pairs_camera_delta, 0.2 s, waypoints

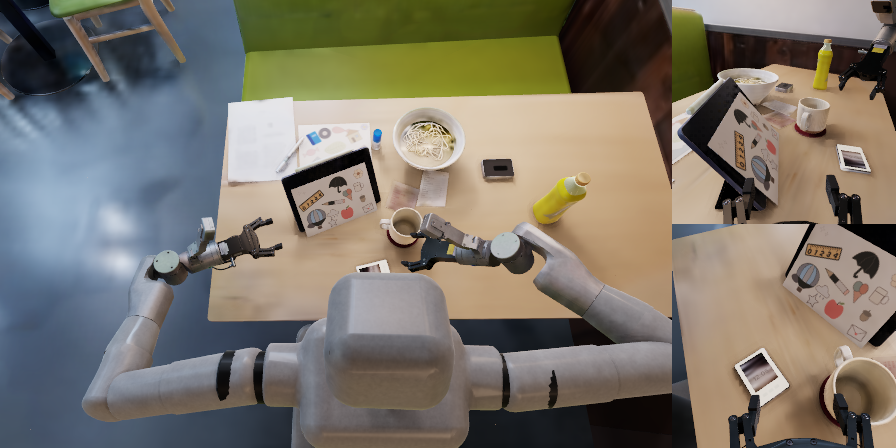R 188 63 1089, -69 1 72, 34 -88 33, 70. L -162 27 1123, 93 -32 21, 38 81 -44, 69. Camera 1188, -2 -36 -93

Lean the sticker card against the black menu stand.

done
